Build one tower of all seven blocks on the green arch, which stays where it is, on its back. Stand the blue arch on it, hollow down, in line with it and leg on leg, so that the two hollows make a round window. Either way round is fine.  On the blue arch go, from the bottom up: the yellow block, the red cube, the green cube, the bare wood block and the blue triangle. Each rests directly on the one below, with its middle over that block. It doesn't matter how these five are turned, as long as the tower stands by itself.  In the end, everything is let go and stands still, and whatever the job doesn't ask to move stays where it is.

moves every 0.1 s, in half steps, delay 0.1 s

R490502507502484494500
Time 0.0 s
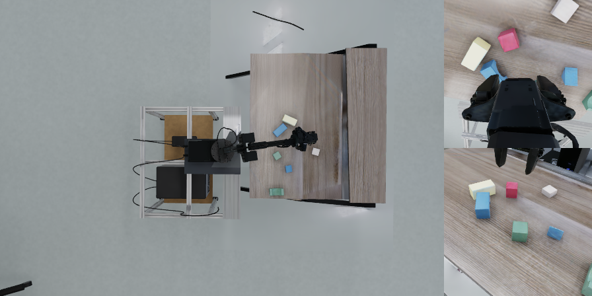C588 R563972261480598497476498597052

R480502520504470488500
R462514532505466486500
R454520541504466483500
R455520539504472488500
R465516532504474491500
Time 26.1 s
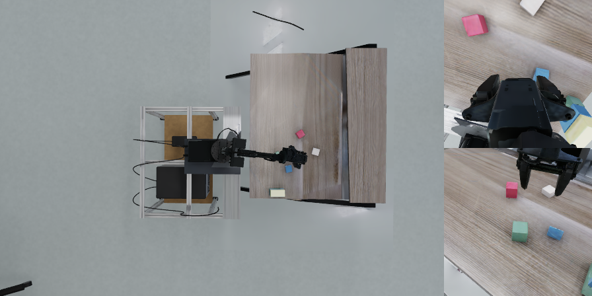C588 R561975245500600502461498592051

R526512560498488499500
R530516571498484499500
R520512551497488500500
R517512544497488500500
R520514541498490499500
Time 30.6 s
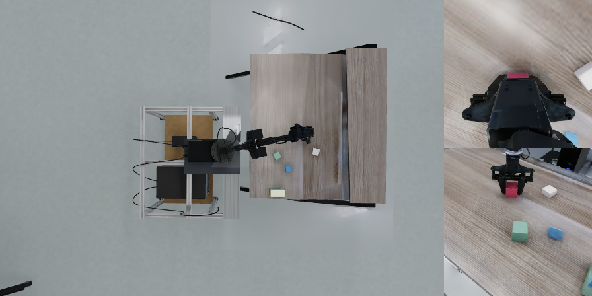C588 R571994268501600500443500582029

hold
R498478496499506502490
R497456493500510500490
R490442473500514500490
R487430453501518498490
R483440438501518498490
R482452428501518498490
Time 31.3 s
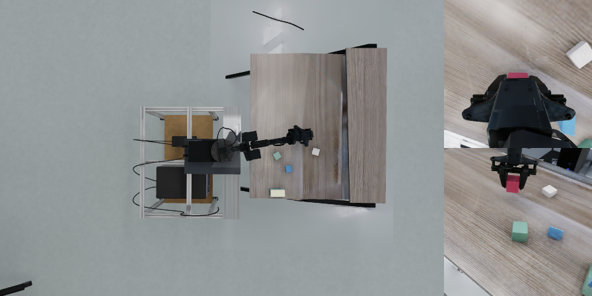C588 R568985264500600500450500586029

R478460430501516498490
R478462428500516497490
R476466427500516500490
R476468427500516500490
R476470427501516498490
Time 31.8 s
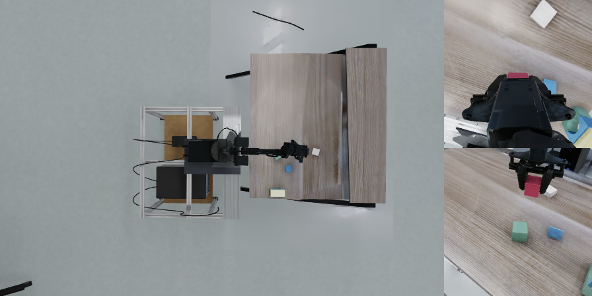C588 R562978247501600500462500593029

R474470427501516498490
R474470427500516500490
R474472427500516500490
R472472426500518500490
R474472427501516498490
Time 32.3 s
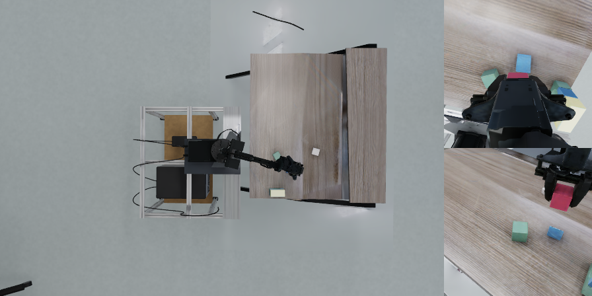C588 R556973231501600499473501596029

R474472427501516498490
R472472429501518498490
R476474434501516498490
R485478452501512498490
R488486462501512498490
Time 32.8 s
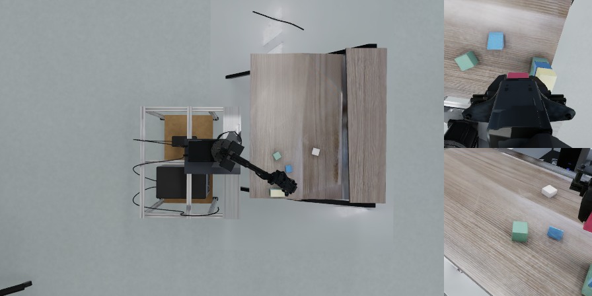C588 R549969215499600500484500599029

R487492466501510498490
R489494467501510498490
R490494473503510500490
R493492478503506500490
R496498485501506498490
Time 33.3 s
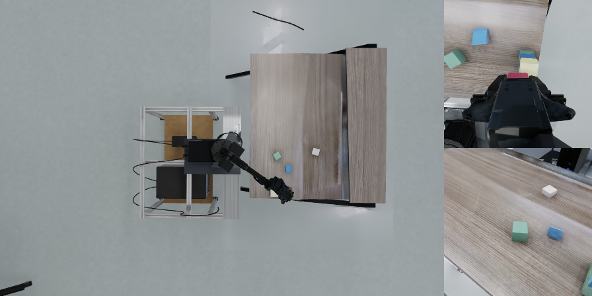C588 R547968208501600500491500600029

R497506490500506500490
R497508490502506501490
R497510490503506500490
R498508489501508498490
R501502491
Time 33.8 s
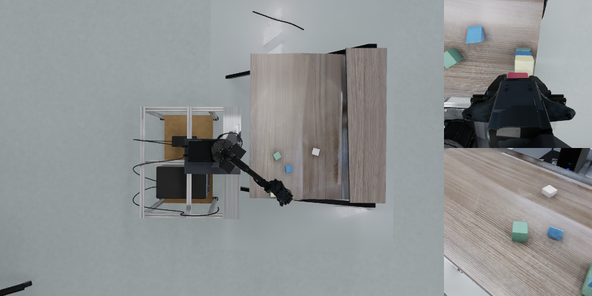C588 R546969206500600501494499600029

R502500497
R502498497
R502498497
R502498497
R502498497
R502498497
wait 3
R496504495497498500490
R490510493496496502490
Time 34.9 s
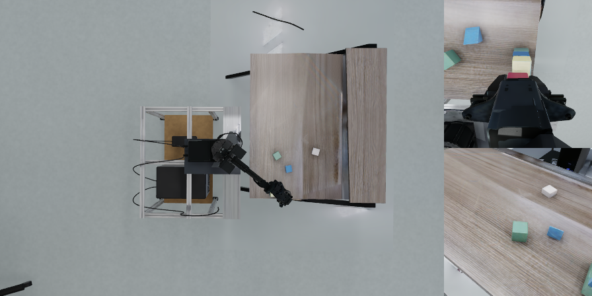C588 R546969206501600500495500600029

R492512494
R496512499
R498510499
R496506499
R497504500
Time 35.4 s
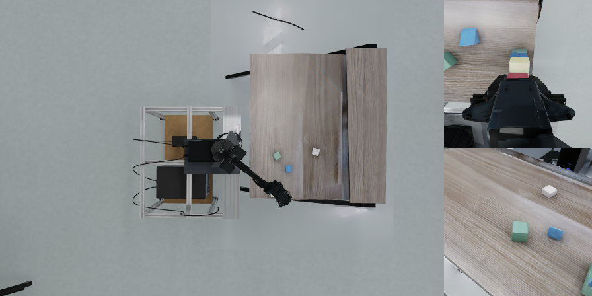C588 R546971205501600500496500600029

R498504499
R497502498500498500516
R498502499502498501516
R498502499499498502512
hold
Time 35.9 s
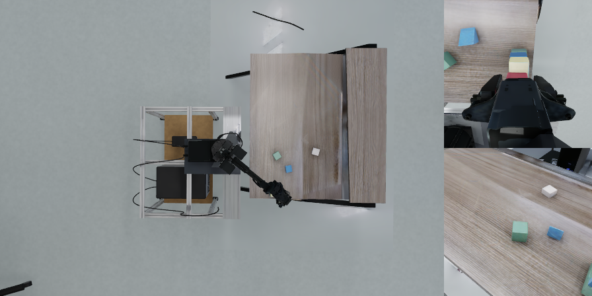C588 R546972205501600500497500600043

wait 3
R499476502500500500508
R499454502500498500508
R499440512500490500500
R502430518498482499500
R502448536498478499500
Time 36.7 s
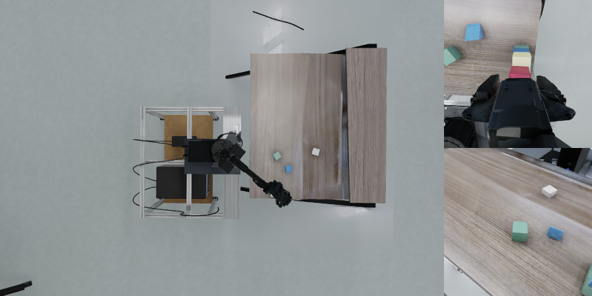C588 R545966206499600501493498600051

R502468548498476499500
R501494564502476501500
R498510572502478501500
R499516560502482501500
R503520558498482499500
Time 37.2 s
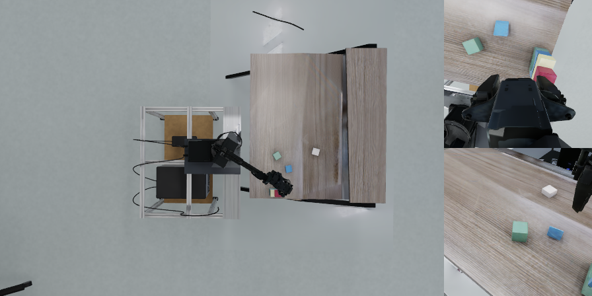C588 R545962218499600502475498597051

R503530561498484499500
R500534566500482500500
R501536564500482500500
R502540566498482499500
R501540560498482499500
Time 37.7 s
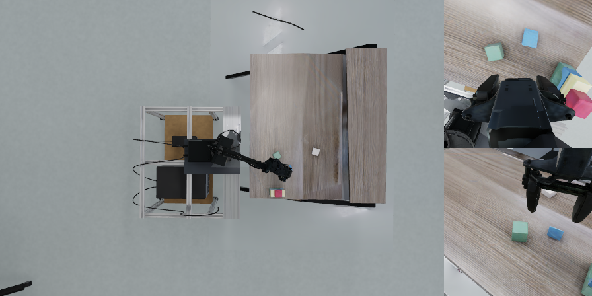C588 R545971232499600501461499592051

R499522539500488500500
R499522529502490501500
R501528526500490500500
R499530526500490500500
R501526523500490503500
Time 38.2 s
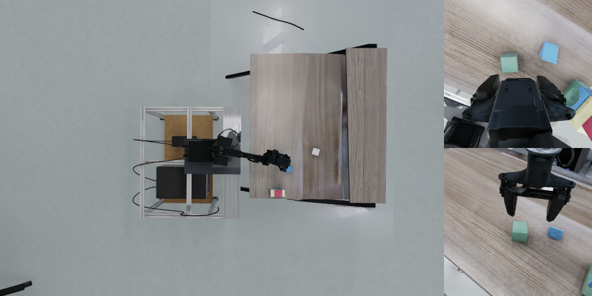C588 R545978240501600500452500588051

R499520519500492503500
R501518513500494500500
R500516507500494500500
R499516504500494500500
R499516504500494500500
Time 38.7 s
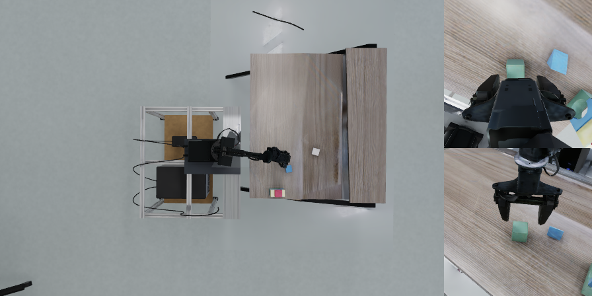C588 R545982243501600500448500585051

R500516507500494503500
R499512504
R499506504
hold
hold
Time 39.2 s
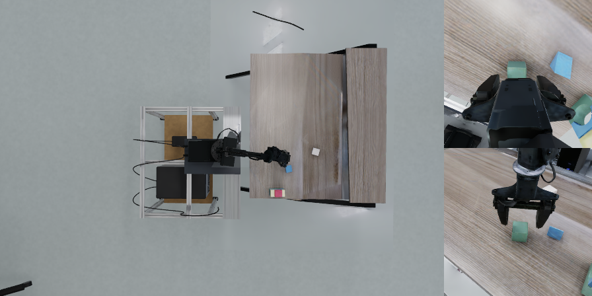C588 R545985243500600500446500584051

hold
R499512504
R498522506
R497528505
R496526502
R499522502
R500518500
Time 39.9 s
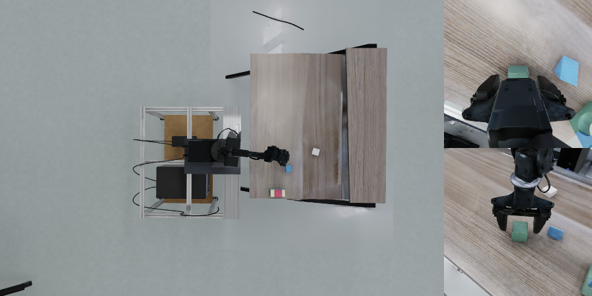C588 R545990244500600500445500584051

R500516500
R499510502
R499512502
R500514500
R499514502
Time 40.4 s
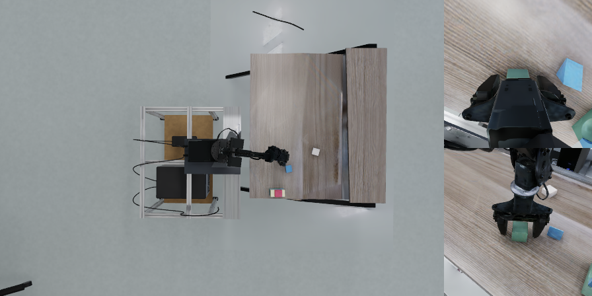C588 R545993244500600500445500584051

R499508502500502500462
R499502502500502500462
R500500500500500500476
R500500500500500500484
R500500500500502500484
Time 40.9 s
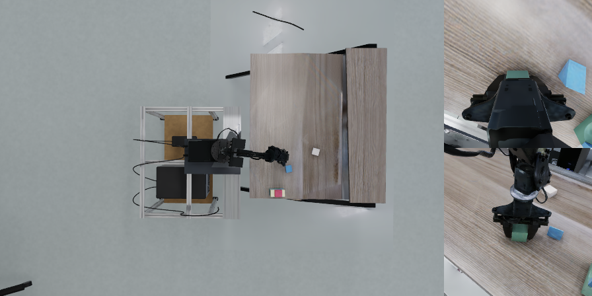C588 R545994244500600500445500584030

R500500500500502500484
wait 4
R500474500500506500490
R500448500500512500490
R499422484500520500490
R505406469500522497490
R509404440499526494490
R506410416499530494490
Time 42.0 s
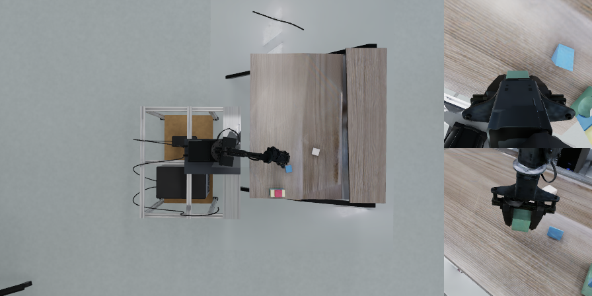C588 R544981241497600501454498589030

R503420399498532496490
R501426392500530497490
R498432393498530499490
R498436393500530500490
R495462418500526500490
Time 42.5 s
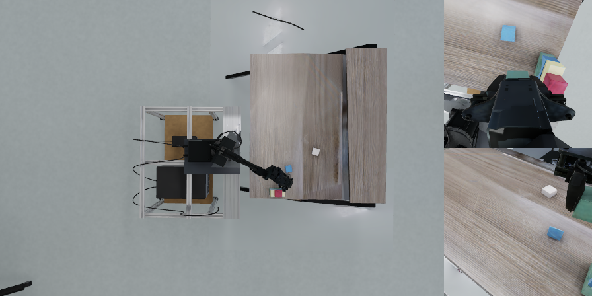C588 R546962218501600499476501597030

R494486444502522501490
R493496465502518504490
R497496476502512501490
R496502485502508501490
R497508490502510501490
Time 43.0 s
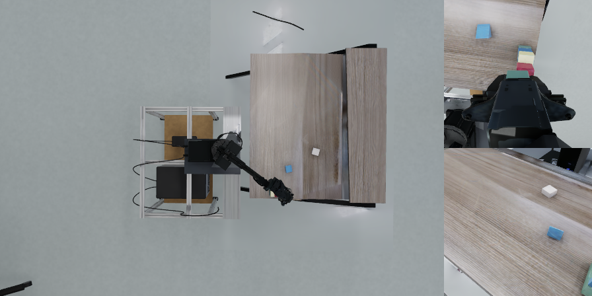C588 R546960208501600499488501599030

R499510492502510501490
R497512493502508501490
R497512493500510500490
R499508494500508500490
R499502494
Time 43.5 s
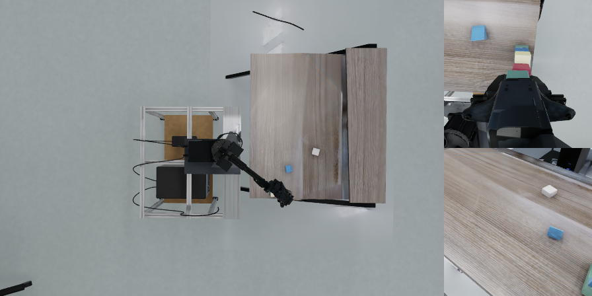C588 R546961206500600500493500600030

R498500496
R498500496
hold
hold
hold
hold
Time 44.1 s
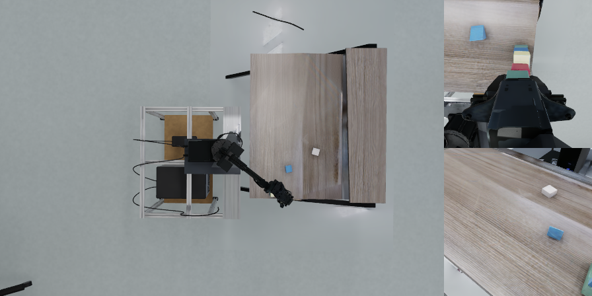C588 R546962206500600500494500600030

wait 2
R496506499
R492510497498498499490
R493514495
R497512498
R498508499
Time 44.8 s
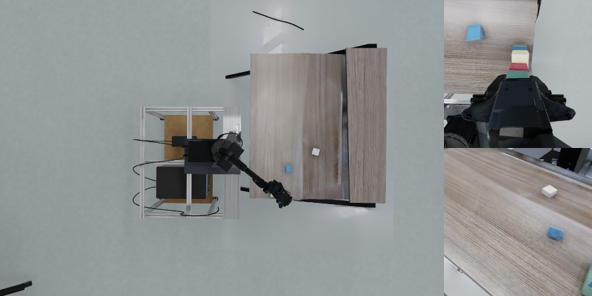C588 R545964205500600499496501600030

R499506502
hold
hold
R500502500500498500515
R500502500500498500515
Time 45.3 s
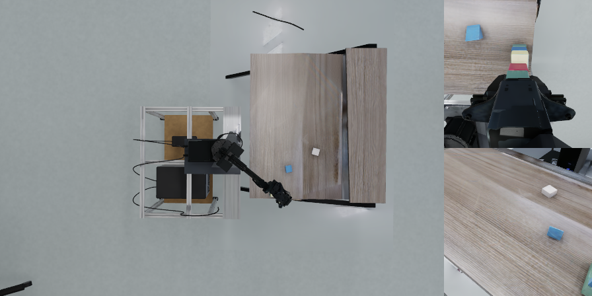C588 R545964205501600499496501600031

R500502500502500501511
hold
hold
hold
hold
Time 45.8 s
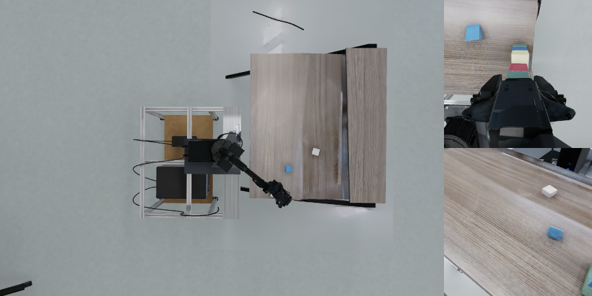C588 R545965205500600500496500600043

R502472501500500500508
R502446504500500500508
R512434514500504500505
R521434522500508497500
R533456536500508497500
R546480553498506499500
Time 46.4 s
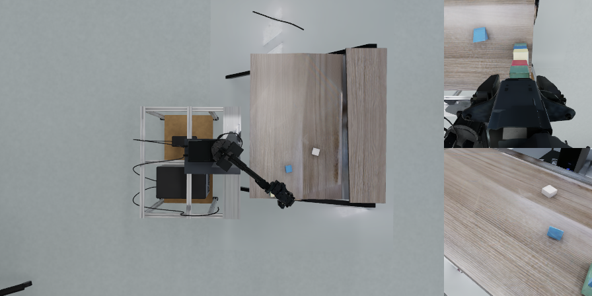C588 R547955206500600500501500600051

R550506558500504500500
R550522558502502501500
R549534555502502501500
R535526540
R535526540500498500500
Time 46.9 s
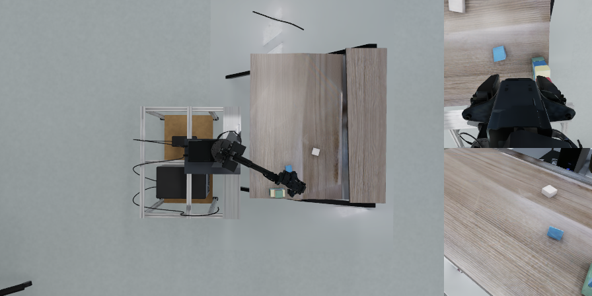C588 R557957218499600500508500600051

R542532545501504498500
R547540551501502498500
R535530540
R535528540500502500500
R542534545
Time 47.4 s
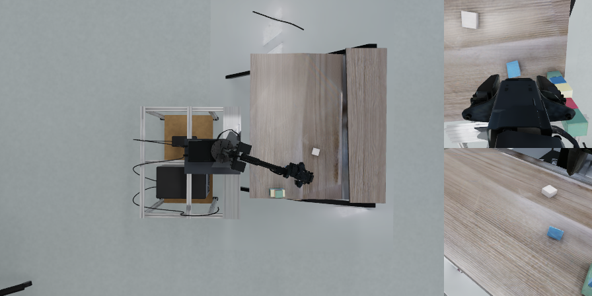C588 R566965226500600500512500599051

R547540551500502500500
R534530542
R536530543501502498500
R542534545501506498500
R547542551500504500500
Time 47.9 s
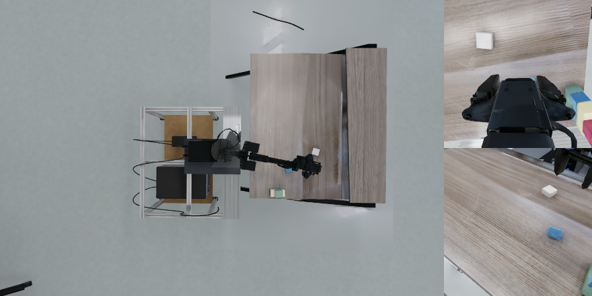C588 R575973235500600500517500599051

R534532542
R528530537501500498500
R529530535501504498500
R527528531
R523526529501502498500
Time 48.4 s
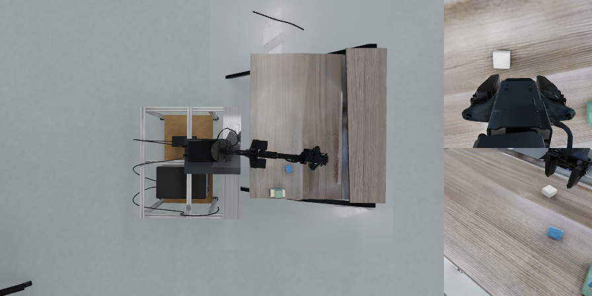C588 R583981243500600500521500598051

R520520524
R513510517
R509510511500502500500
R509512511
R509514511
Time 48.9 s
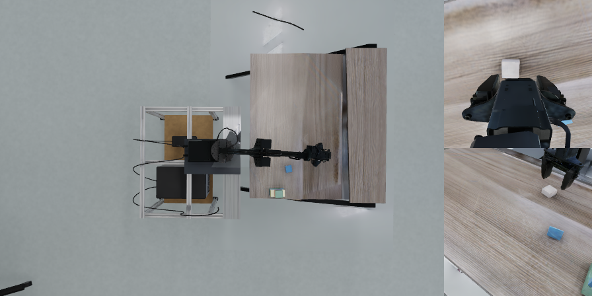C588 R586985246500600500522500597051

R507514510501502498500
R509512511
R509510511500502497500
R507506510
R504502508
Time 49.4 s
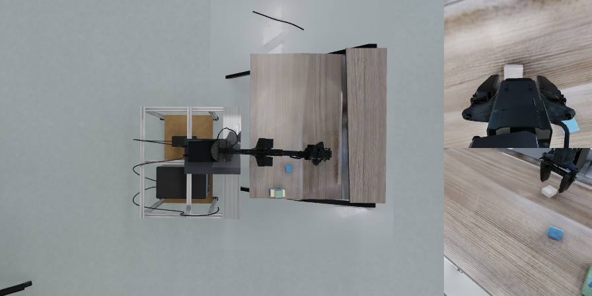C588 R587988247500600500524500597051

R504498505
R504498505
R504498505
R502498504
hold
hold
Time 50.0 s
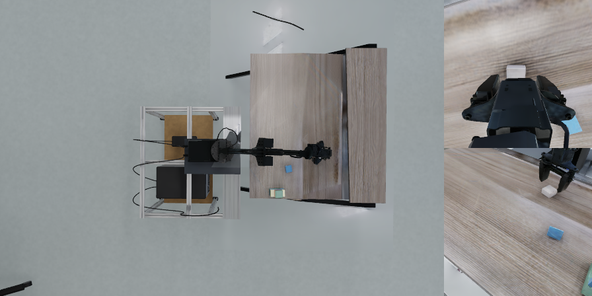C588 R588988248500600500524500597051

hold
R493508503500500503500
R488516503499500504500
R490522503
R496524502
R494524501
R493522500
R493518500
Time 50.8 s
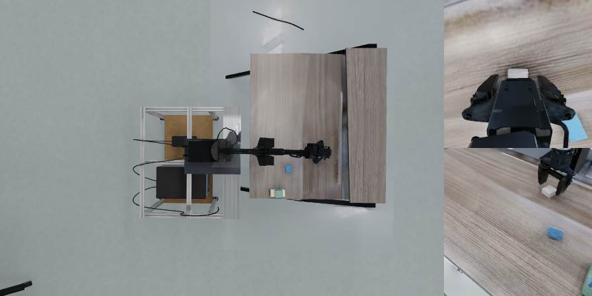C588 R588992249501600500524500597051

R494518501
R496518499
R494514501
R494508501500500503462
R496504499500500503462
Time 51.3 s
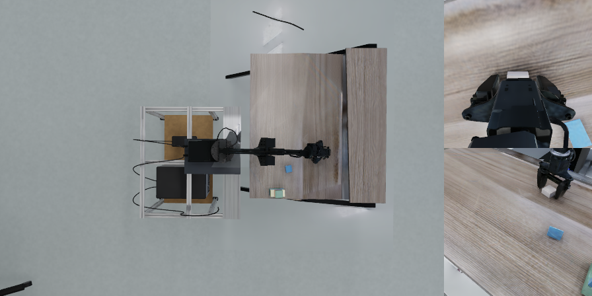C588 R588994249501600499524500597044

R496504499500500503476
R496504499500500500485
R496504499499500502485
R497502500499500502485
R496504502
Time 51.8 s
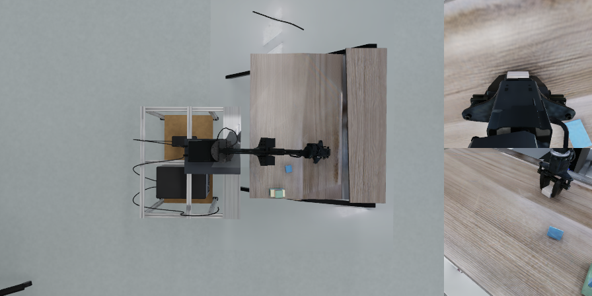C588 R588995249501600499524500597029

R497502500
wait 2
R498476499502498501490
R498450499500496500490
R489424487500492500490
R485404477501490496490
R467402454500490493490
R451406435499490494490
R447424430500496497490
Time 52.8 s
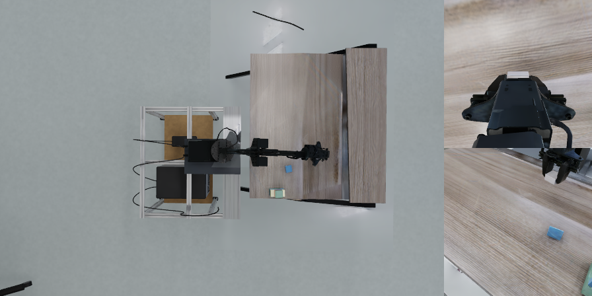C588 R582979245500600500516500599029

R453440435500498497490
R455450443500496497490
R469464461
R467464460501498498490
R459458454500494500490
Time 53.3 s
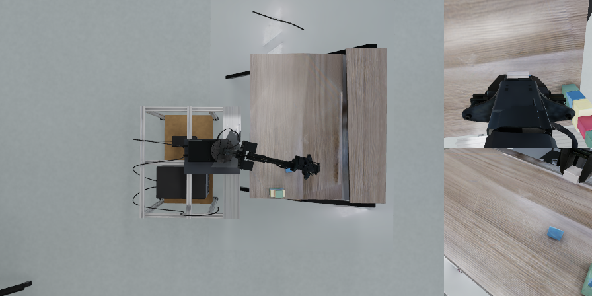C588 R572969233501600500512500599029

R452452446498496499490
R467462460
R467464460500500497490
R459460454501496498490
R451452445500496497490
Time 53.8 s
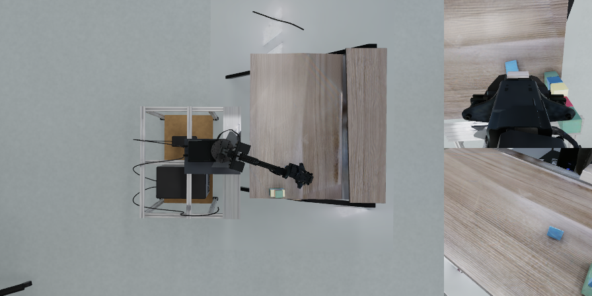C588 R564962224501600500507500600029

R465464460
R465466460498500499490
R457466457500496500490
R457462454500498497490
R465468463
